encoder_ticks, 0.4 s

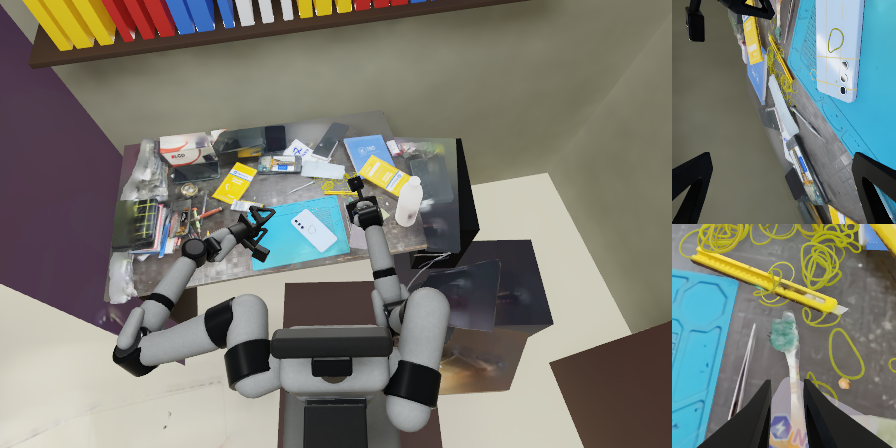R joints -2 -4 -12 -102 -20 67 -22, 566 -70 36, 57 22 -79, 36 -93 0, 20. L joints 7 76 -3 -120 -42 -32 -6, 454 206 153, 59 -67 -45, -23 39 -89, 89. Camera -117 -20 1213, 47 2 -88, -1 -100 -2
2030,2002,1907,886,1818,2806,1799,20,2129,2908,2019,687,1575,1688,1980,89

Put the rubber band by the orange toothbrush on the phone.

2005,1979,1954,949,1814,2771,1814,21,2129,2908,2019,687,1575,1688,1980,90
